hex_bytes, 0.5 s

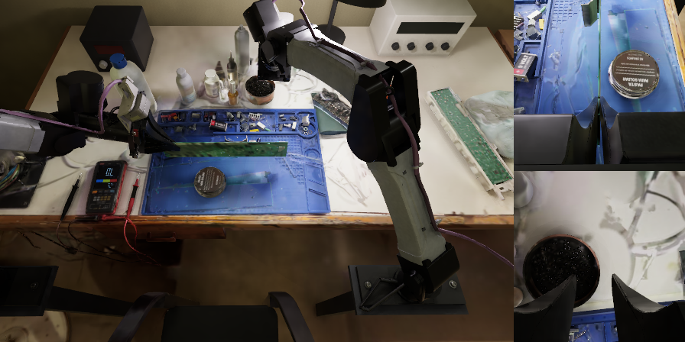R 50 554 610, 7 72 69, 99 -1 -10, 34. L -185 538 366, 96 29 1, 2 -1 -100, 2. Camera 628, 1 87 49, 100 -1 0

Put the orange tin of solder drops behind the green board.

80B7FB7FF8008008009A4800800800800800800FFF
